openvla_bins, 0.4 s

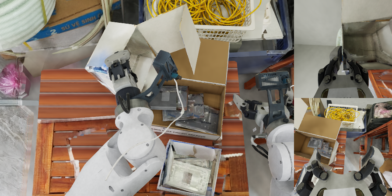R 288 -13 944, -8 -58 81, 100 -8 4, 126. L -67 -99 856, -23 -82 53, 34 44 83, 2. Camera 1111, 0 -32 -95

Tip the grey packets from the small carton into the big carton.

128 128 128 128 128 128 255 63 132 159 98 199 106 0
